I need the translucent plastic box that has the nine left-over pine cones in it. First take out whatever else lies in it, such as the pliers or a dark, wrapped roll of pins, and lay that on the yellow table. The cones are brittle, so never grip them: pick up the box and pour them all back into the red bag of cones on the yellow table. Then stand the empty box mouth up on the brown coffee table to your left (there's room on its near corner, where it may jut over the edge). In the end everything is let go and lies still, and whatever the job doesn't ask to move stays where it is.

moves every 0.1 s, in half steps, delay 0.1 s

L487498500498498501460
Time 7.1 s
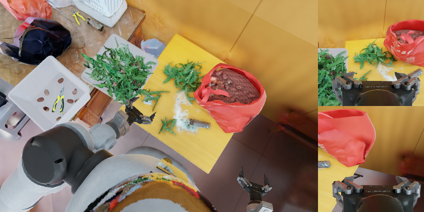C575 R609783245525559577595499470102e550681130 L489757317552562559574501433102e388672214

L473496503498494501460
L441490506496488499464
L418484508494482500484e474448486
L392480513492478501494e470434481
L382476514492476501500
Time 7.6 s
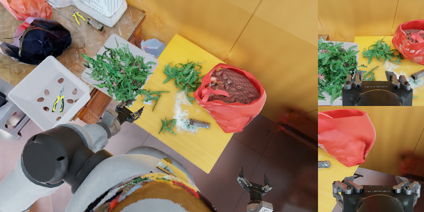C575 R609783245525559577595499470102e550681130 L473754318545565561582497443057e385664211

L372478516491474503500
L375480513490474501500
L374482515488476502500e480438490
L372488516487476505500e475442502
L371492520486480507500
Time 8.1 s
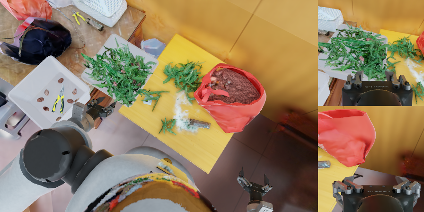C575 R609783245525559577595499470102e550681130 L440750322530572562593493464056e381649206

L371498518483480506500
L368502522481482507500
L368508522479484507500e464468542
L367514526476486511500e451464566
L366522524472488512500
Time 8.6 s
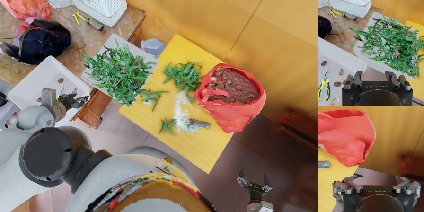C575 R609783245525559577595499470102e550681130 L408752327517585550598492481056e374641215

L370526527472490512500
L368532528471490513500e452468608
L373540532468494511500e450458639
L371548531462498513500
L382550527464498513500
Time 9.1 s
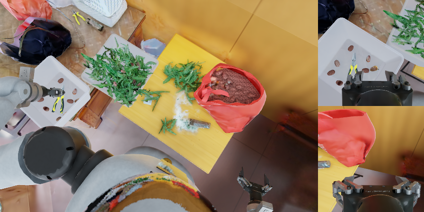C575 R609783245525559577595499470102e550681130 L379761334507597524599496487056e364633242

L397548526469500513500
L425536510478500510500e506464625
L447520506486500507500e510476581
L471510496491500505500
L487502500
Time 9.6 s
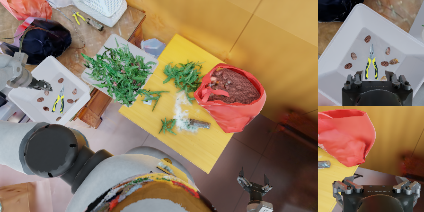C575 R609783245525559577595499470102e550681130 L364768338501600507599500487056e362626270

L497502497
L497500499
hold
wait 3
L501514502
L501526502
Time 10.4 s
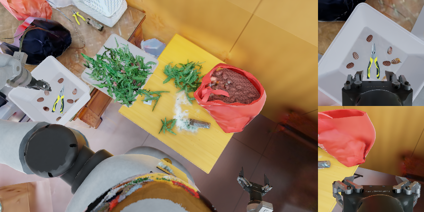C575 R609783245525559577595499470102e550681130 L363769338500600507599501487056e363626274

L501548502497500499500
L499564503496500499500e523508583
L495566504494500502500e534504602
L490564501495500504500
L489564500495500504500
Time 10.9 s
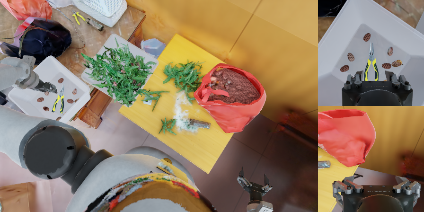C575 R609783245525559577595499470102e550681130 L365784339501600504599499488056e367632287

L487562500495500504500
L492566503
L502568506497498499500
L500562506
L500558511e522568501
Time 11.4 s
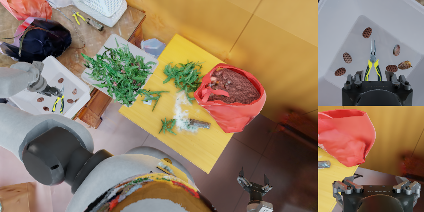C575 R609783245525559577595499470102e550681130 L364800340500600500599500486056e371648289

L499554503e522552509
L496548501
L496534499
L497522499
L498510501
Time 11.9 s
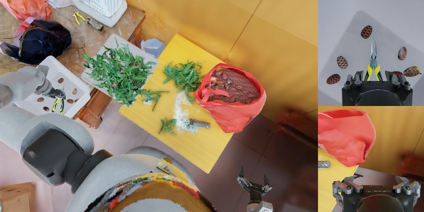C575 R609783245525559577595499470102e550681130 L364810340500600500599500487056e375659289

L502504499
hold
hold
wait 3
L502502499500500500460
L502502499500500500460
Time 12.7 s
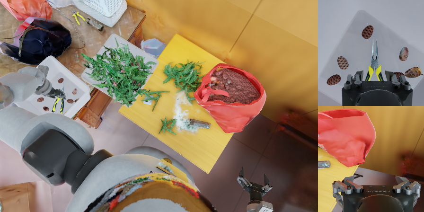C575 R609783245525559577595499470102e550681130 L364811340500600500599500487045e376660289

L502500499500500500460
L500500500500500500467
L501500502500500500467
L500500500500500500467
L500486500
L500470500
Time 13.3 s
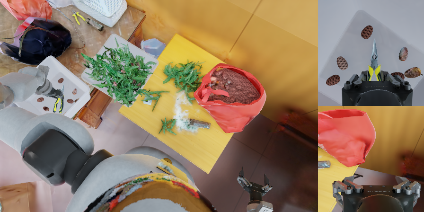C575 R609783245525559577595499470102e550681130 L364810339500600500599500488033e375656290

L498434505
L502408506
L503422503e494394549
L509446497e509420550
L502476489
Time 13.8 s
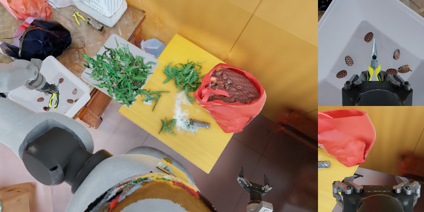C575 R609783245525559577595499470102e550681130 L364793341500600501599500488033e372640295

L499494492
hold
hold
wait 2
L503490503
L507482502501500497490
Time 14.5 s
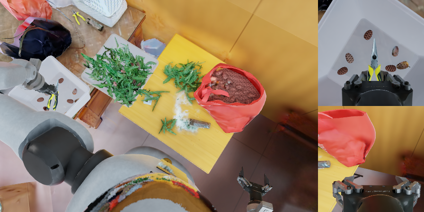C575 R609783245525559577595499470102e550681130 L364792339500600500599500488033e375632301

L519462500505500496490
L527448493507500495490
L544430480506504494490
L554416466507504491490
L571416454507504491490
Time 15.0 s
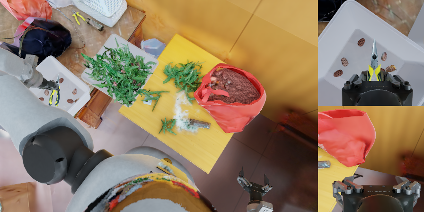C575 R609783245525559577595499470102e550681130 L373776341507599510599495487033e388614317

L586420448509500490490
L606436445509500488490
L611450443509500488490
L619470441509498488490
L621484440507498489490
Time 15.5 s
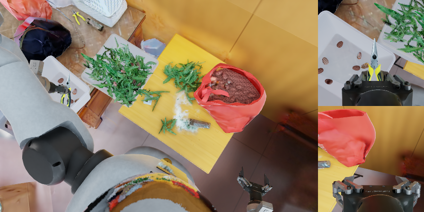C575 R609783245525559577595499470102e550681130 L398761331515597521598488486033e401600324

L625500439505500490490
L627508444507500491490
L625516441507498491490e450542478
L622518438506500492490e435558468
L625518445505498490490
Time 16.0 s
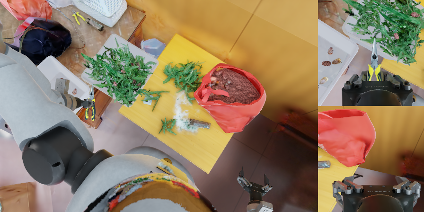C575 R609783245525559577595499470102e550681130 L428763317520594528597484484033e392608318

L624520449506498492490
L620524451504496492490
L620524455502492493490
L616532463499488496490
L621538470494486496490
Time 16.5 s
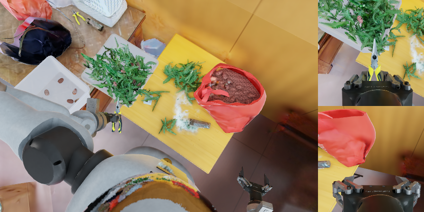C575 R609783245525559577595499470102e550681130 L457771305523592531597480488033e375641295

L614556485485478499490
L600574494477472506490
L574592518473458507490
L551608531469444509490
L522612543472438512490e609616461
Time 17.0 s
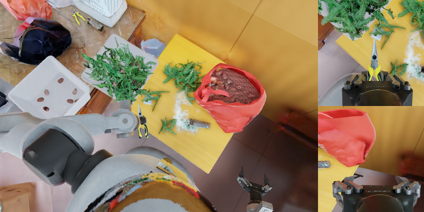C575 R609783245525559577595499470102e550681130 L480791303511598515596485524033e387683272

L509608548474436511490e607594466
L494598538478444510490
L489588536484452510490
L488572519490470508490
L493560509493484505490
